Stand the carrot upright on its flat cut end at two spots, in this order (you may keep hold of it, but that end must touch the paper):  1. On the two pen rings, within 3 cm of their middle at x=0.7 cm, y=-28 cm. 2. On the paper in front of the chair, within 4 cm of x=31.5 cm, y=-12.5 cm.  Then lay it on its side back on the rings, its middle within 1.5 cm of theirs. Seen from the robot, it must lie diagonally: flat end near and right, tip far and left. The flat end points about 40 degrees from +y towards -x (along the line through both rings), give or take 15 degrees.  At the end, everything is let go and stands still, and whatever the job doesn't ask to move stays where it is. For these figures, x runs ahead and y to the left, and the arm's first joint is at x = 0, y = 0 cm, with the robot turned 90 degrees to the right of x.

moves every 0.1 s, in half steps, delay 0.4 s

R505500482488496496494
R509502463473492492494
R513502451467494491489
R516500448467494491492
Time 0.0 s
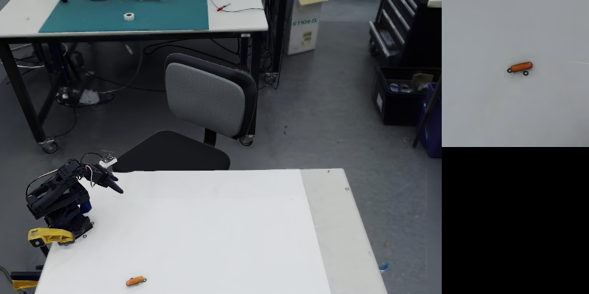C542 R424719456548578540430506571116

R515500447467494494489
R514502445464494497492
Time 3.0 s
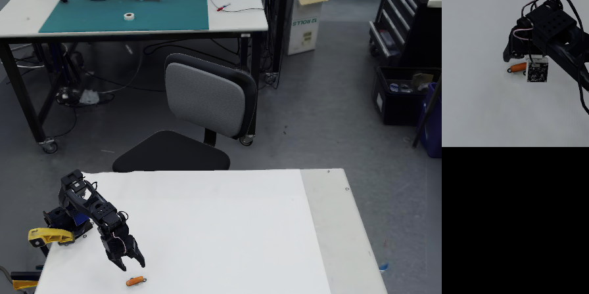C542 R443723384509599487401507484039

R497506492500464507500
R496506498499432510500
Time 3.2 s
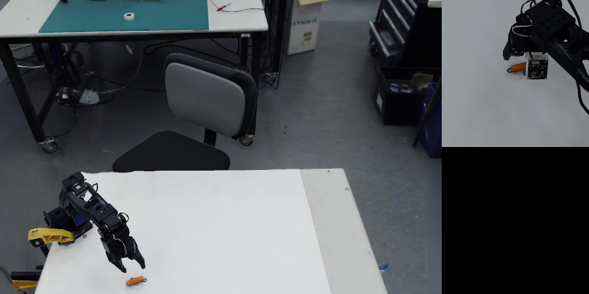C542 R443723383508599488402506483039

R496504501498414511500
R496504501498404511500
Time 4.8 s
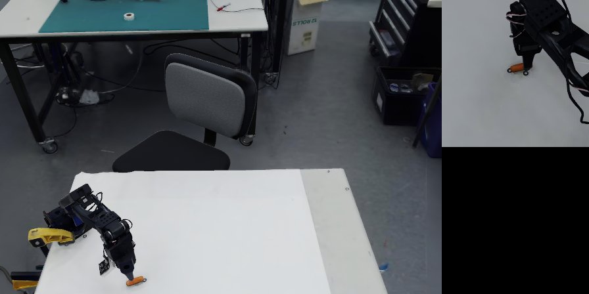C542 R443724381506599489528488405039

R499512503
R498522504
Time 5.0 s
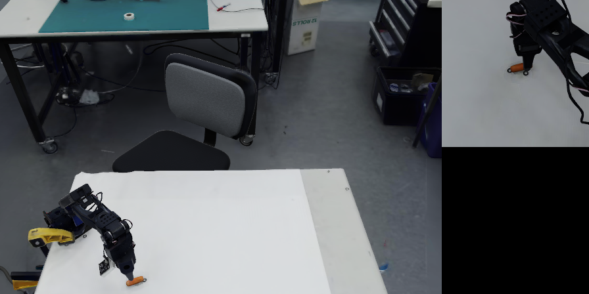C542 R443724381506599490528488405039

R496528505502498503492
R496528505501496502492
R496528505501498502495
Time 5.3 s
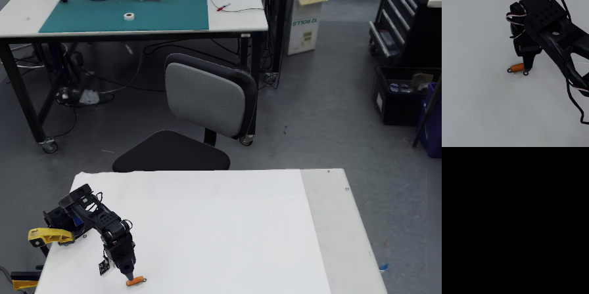C542 R443725381506599490529488405039

R495516503
R498512501501498502495
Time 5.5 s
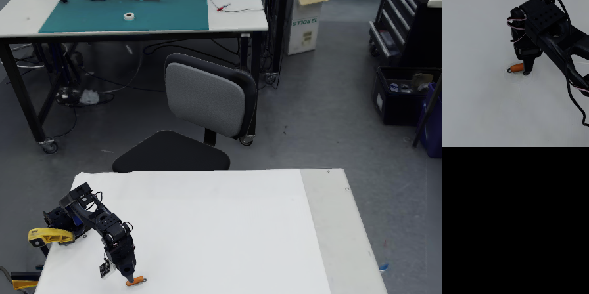C542 R442727381505599490529489405038

R499514503500498500495
R498518504
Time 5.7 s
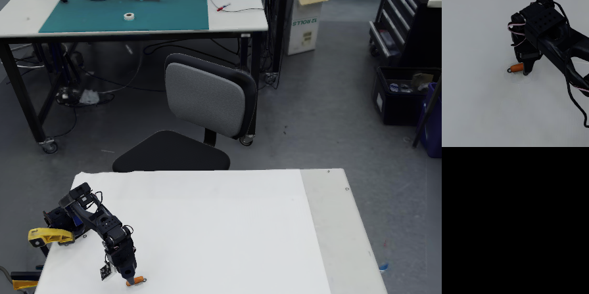C542 R442730382505599490530489405032

R498514504
R498510501
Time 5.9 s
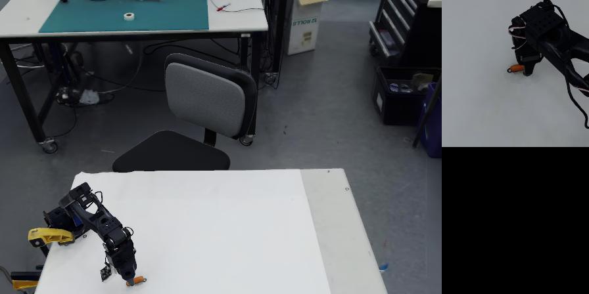C542 R442732382505599490530489405031

R499512503
R494512506502500503489
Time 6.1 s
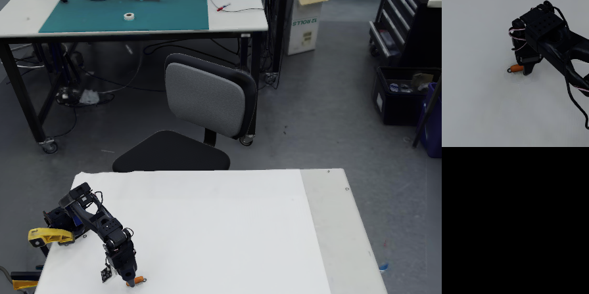C542 R442733382505599490530489405027

R494510509502498503489
R497506509502498503476
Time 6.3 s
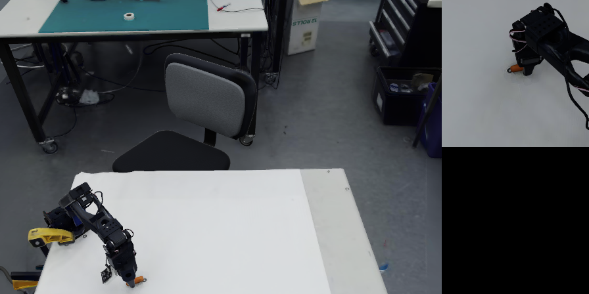C542 R442734382506599489530488405027

R501502504501498502482
R501502504501498502486
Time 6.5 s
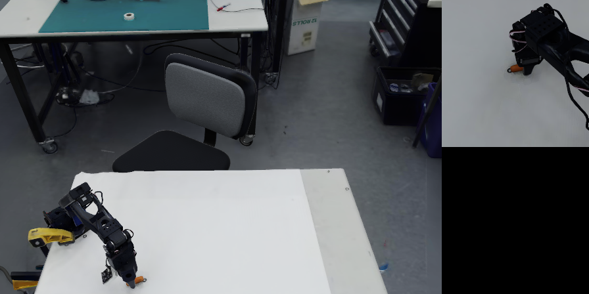C542 R442735382506599490530488405024

R501500504500498500486
R501502504501498502486
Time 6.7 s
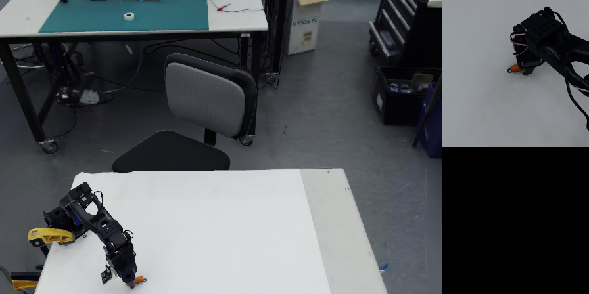C542 R441736382505599490530489405015

hold
hold
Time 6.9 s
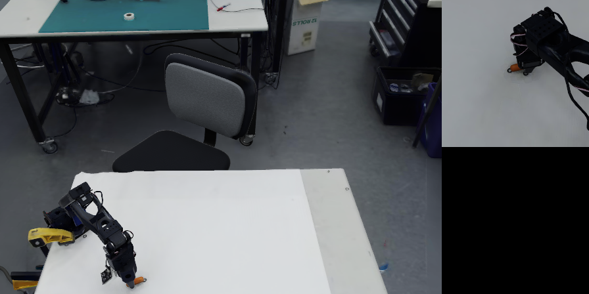C542 R441736382505599490530489405015

hold
hold
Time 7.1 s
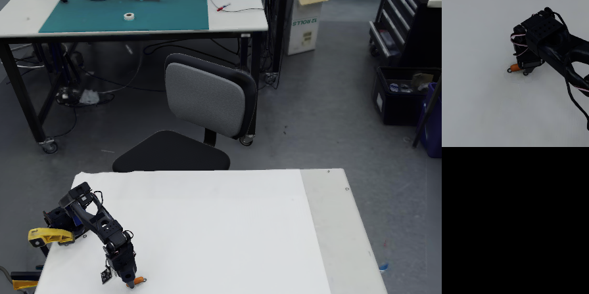C542 R441736382505599490530489405015

R501492502499500498490
R501484502498500497490
R503470501496508493490
R502460499493516490490
R502462499494526487490
R501468502494534487490
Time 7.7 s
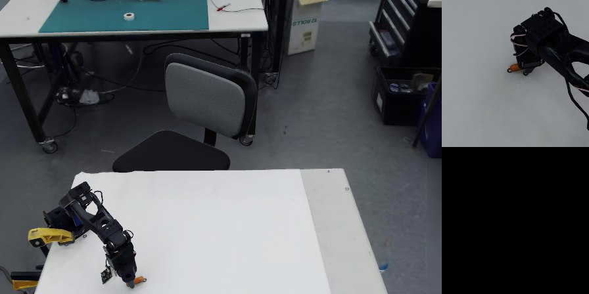C542 R441734382506599489530488405015

R500482500501552487490
R502492499505568487490
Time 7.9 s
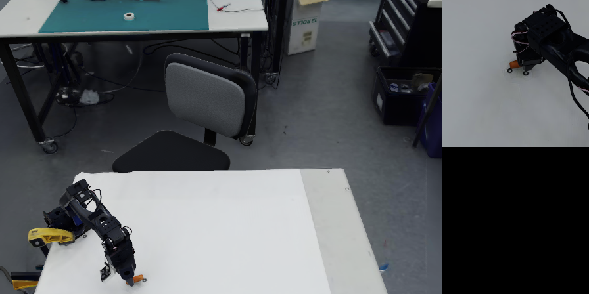C542 R442731382508599487525485404015

R499498498507582486490
R499496498508594483490
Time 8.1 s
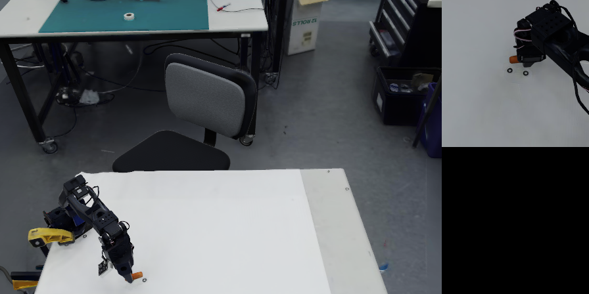C542 R441728382510598485516484403015

R497496499510596483490
R498498497510596483490
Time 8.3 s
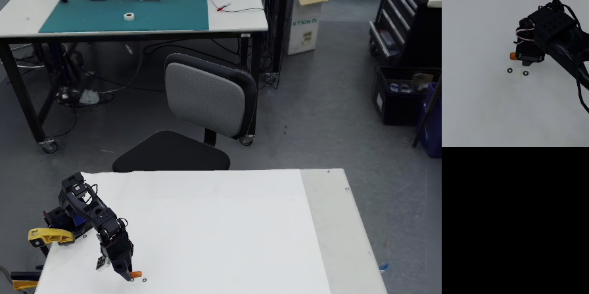C542 R442727383511598484486486402015

R501498497509594484490
R499496498509594484490
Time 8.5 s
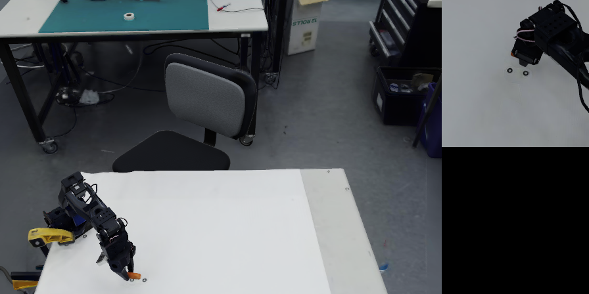C542 R442727383511598484451491413015

R498498497509594484490
R498496497509594484490
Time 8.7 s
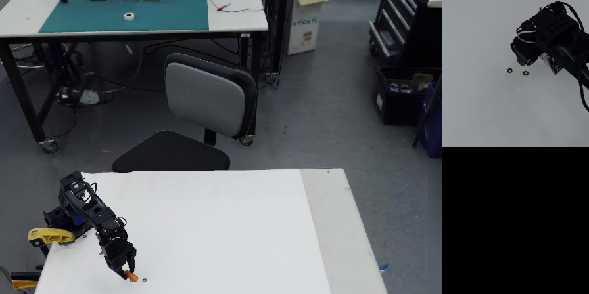C542 R442727383511598484423498436015

R499498498509592484490
R500498500509592484490
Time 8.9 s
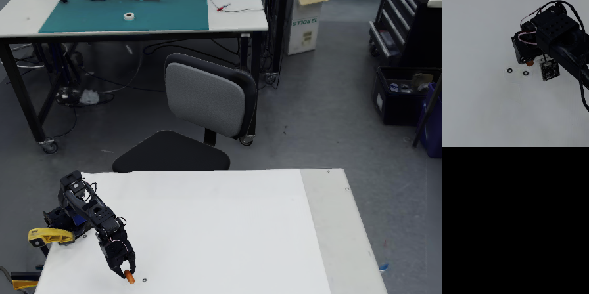C542 R442727383511598484405506468015

R500496500510592483490
R501496502509590484490
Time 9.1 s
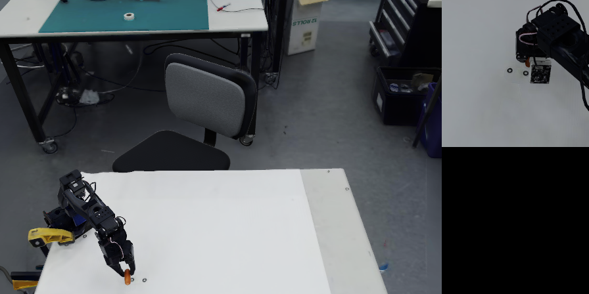C542 R442727383511598484401511495015

R501498502509590484490
R503498501510592483490
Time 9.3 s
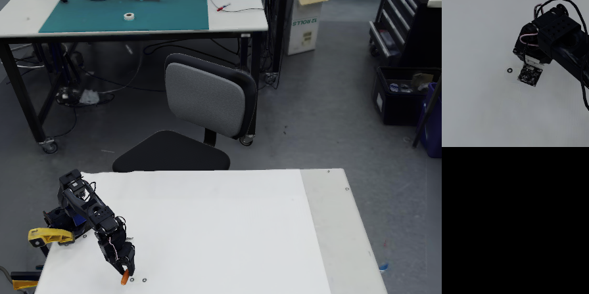C542 R441727382511598484406516531015

R503496501510592483490
R503498501512592485490
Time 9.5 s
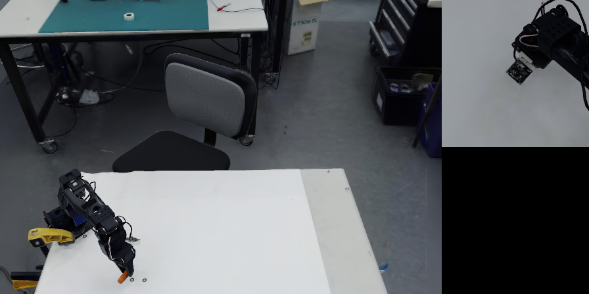C542 R441727382511598484425519563015

R502498499510582486490
R502498499508572487490
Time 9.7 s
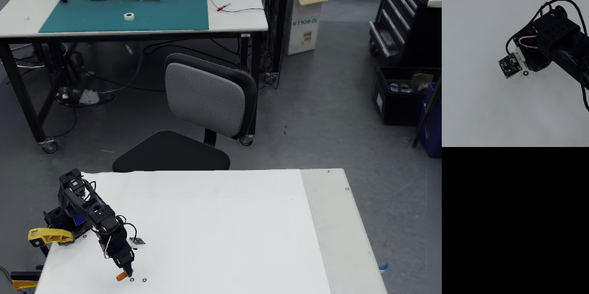C542 R441727382512598484453520586015

R501502502505548489490
R503502501498526489490
